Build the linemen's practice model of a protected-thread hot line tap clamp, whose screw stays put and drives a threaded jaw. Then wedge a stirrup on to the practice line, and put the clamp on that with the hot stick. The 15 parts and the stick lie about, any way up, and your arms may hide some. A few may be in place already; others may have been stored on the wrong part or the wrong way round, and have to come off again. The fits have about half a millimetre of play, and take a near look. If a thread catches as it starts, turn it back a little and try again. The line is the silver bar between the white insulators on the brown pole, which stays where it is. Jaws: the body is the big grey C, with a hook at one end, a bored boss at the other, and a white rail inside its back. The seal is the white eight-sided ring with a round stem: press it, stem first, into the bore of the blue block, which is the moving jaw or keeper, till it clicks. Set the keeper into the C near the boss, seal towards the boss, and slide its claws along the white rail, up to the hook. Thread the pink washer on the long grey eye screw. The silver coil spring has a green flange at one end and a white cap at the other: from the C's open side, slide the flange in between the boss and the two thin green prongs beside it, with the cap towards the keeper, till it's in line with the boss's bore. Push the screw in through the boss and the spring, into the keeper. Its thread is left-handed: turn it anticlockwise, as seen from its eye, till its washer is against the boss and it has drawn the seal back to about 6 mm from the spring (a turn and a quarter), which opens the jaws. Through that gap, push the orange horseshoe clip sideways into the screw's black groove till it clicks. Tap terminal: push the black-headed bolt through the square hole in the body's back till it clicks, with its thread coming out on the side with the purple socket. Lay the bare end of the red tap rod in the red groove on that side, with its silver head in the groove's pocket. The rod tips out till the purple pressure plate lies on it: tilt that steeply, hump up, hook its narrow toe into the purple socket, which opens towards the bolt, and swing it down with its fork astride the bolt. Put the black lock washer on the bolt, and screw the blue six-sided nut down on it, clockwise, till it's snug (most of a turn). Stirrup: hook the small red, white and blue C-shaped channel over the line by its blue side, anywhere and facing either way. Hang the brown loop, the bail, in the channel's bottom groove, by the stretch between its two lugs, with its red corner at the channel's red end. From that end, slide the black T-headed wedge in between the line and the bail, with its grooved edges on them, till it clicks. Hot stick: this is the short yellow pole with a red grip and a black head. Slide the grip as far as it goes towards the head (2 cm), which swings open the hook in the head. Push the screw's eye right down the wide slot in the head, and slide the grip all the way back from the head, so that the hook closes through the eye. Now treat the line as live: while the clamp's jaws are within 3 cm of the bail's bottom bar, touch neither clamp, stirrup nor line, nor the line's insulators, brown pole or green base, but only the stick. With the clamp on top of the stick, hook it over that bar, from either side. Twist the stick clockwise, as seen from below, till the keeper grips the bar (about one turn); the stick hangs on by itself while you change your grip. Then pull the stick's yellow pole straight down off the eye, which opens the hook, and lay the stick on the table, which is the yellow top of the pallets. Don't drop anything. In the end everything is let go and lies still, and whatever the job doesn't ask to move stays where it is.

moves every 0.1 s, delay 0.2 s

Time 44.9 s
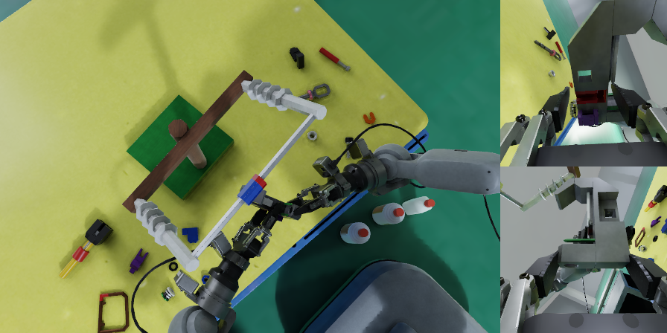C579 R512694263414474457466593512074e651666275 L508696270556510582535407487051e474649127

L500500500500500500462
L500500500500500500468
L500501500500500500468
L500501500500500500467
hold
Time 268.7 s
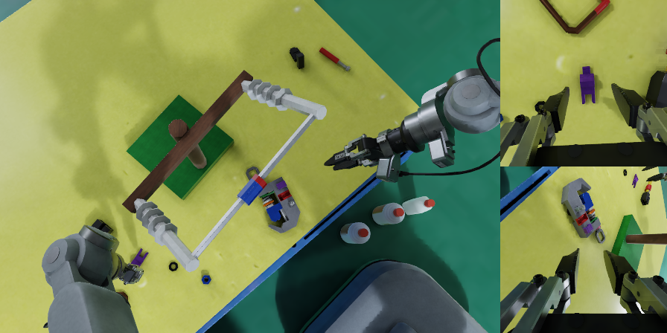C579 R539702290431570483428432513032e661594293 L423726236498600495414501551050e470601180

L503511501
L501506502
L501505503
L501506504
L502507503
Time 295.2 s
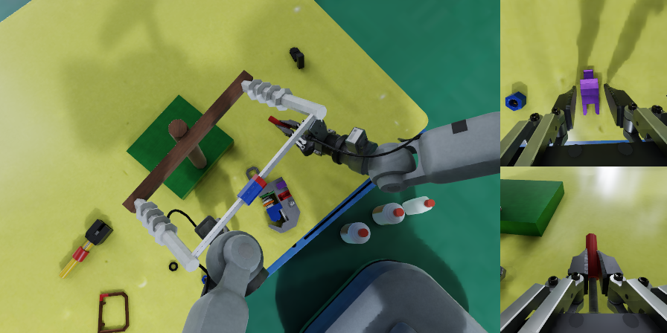C579 R511725323428550548556500583013e637633298 L485735245496600501575502566034e465618165

R496507495
R497506495500499500490
R497505496
R498505496
R497505495
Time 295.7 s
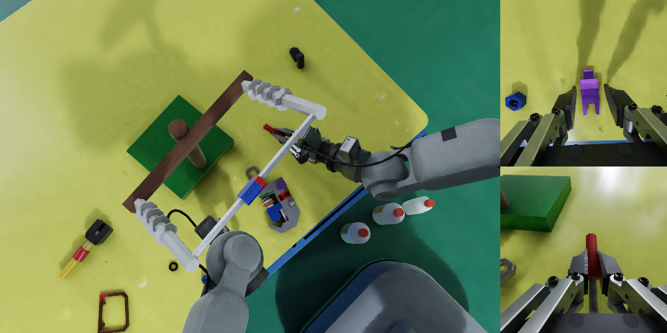C579 R508729319428550547555501583013e634635297 L485735245496600501575502566034e465618165

R498505496
R499503498
hold
hold
hold
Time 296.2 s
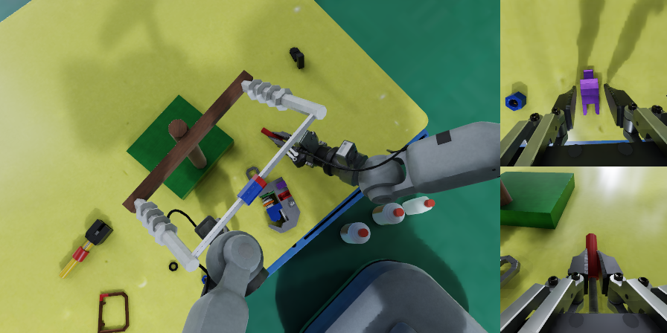C579 R507730317427550547555501584013e632637297 L485735245496600501575502566034e465618165

hold
R500504500501499500490
R500506500
R501506500501499500490
R500505500
R500507500501499501490
R500506499
R502507500
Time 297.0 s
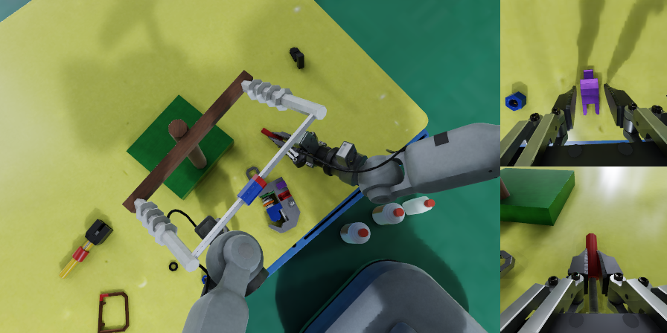C579 R507732317426548547554500584013e632638296 L485735245496600501575502566034e465618165

R500505500
R500504500
hold
hold
hold
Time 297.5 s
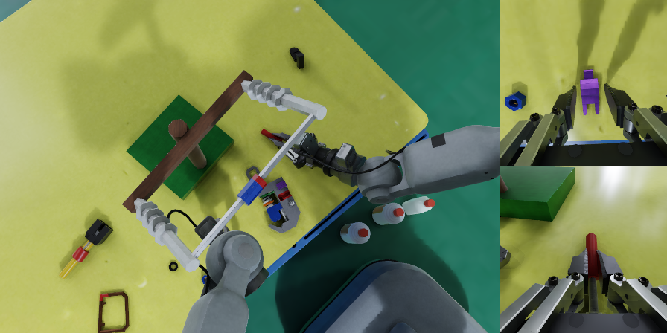C579 R507735318426548547553499584013e631639296 L485735245496600501575502566034e465618165

hold
R500501499500500500514
R500501499500500500514
R500500499500500500511
hold
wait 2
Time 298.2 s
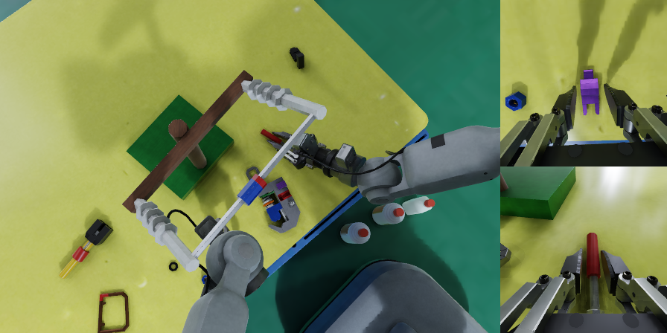C579 R507735317426548547553500585025e631639296 L485735245496600501575502566034e465618165

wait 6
R507495496
R514489492
R522483486499500499507
R527479481498500499507
R518484485498500499517
R509492491498500499514
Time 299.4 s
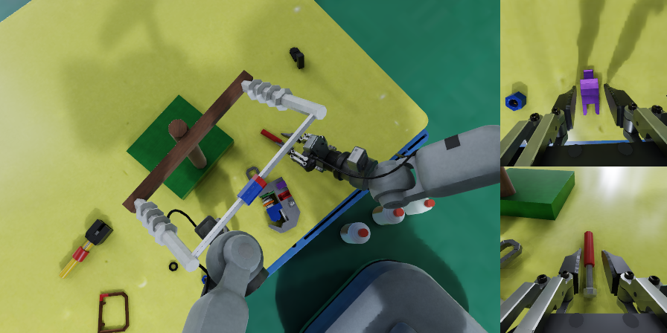C579 R514730314427548548554499584029e637636297 L485735245496600501575502566034e465618165

R503496497499501500509e507501498
R503500500e505503498
hold
hold
hold
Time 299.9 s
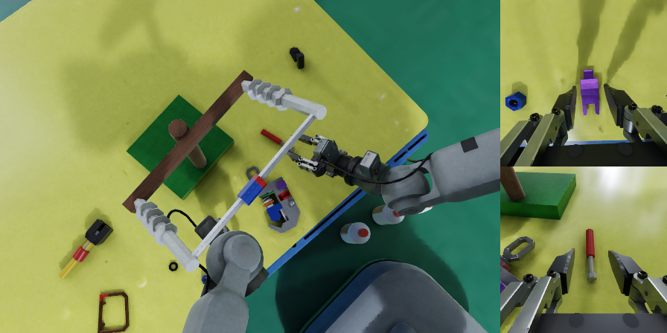C579 R518726311427550547555500584043e642634296 L485735245496600501575502566034e465618165

hold
R497502503500499500487
R494505505500498500487
R491508509500499500490
R488510509
R487511509
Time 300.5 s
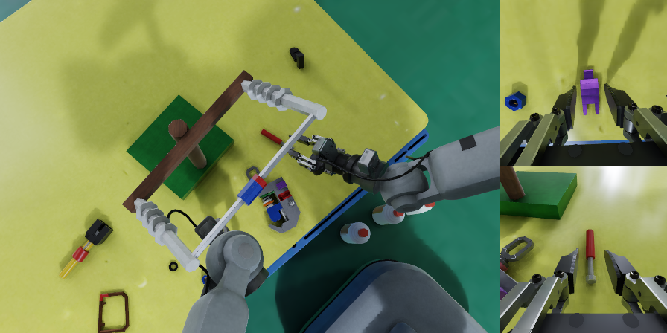C579 R516728312426550546553500585033e641634296 L485735245496600501575502566034e465618165

R488510508
R493507506
R494505505
R493506504
R493505503
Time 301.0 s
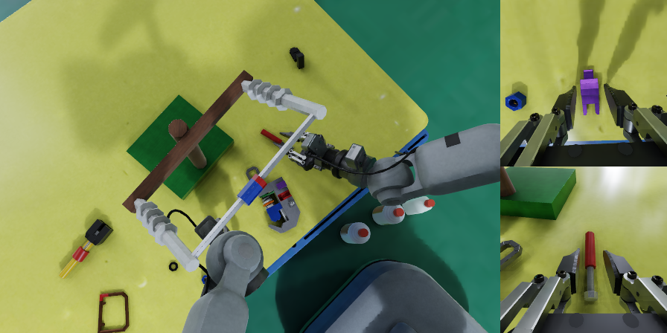C579 R511732315426550546553500585031e636637296 L485735245496600501575502566034e465618165

R494505503
R496503503
R496503503
R495504503
R494504502
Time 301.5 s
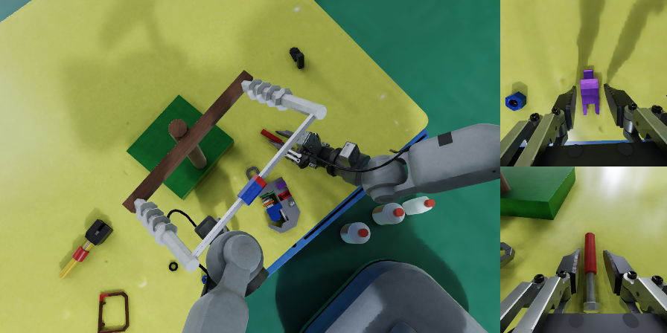C579 R509734317426550546553500585031e634639296 L484735245496600501575502566034e465618165

R496503501
R498501500
hold
hold
R499500500500500500470
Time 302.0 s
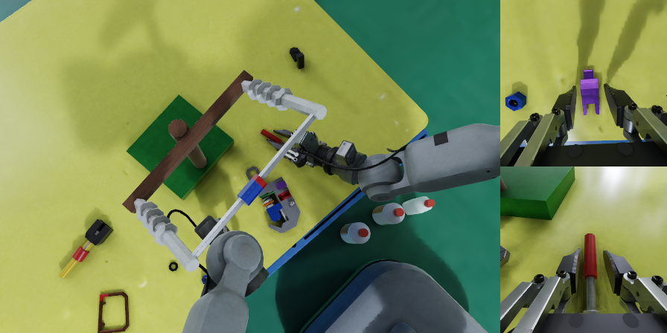C579 R508735318426550546553500585031e632639296 L484735245496600501575502566034e465618165

R499500500500500500470
R499500500500500500481
R499500500500500500488
R499500500500500500488
R500500500500500500488
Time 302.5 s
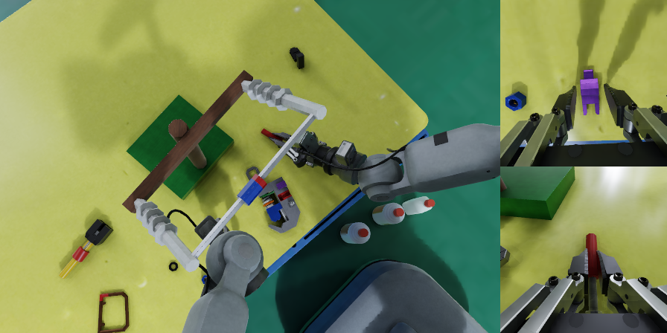C579 R507735318426550546553500585013e632639296 L484735245496600501575502566034e465618165

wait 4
R500489500
R500477500
R499483499500501501490
R499497498
R501504496
R501502498
hold
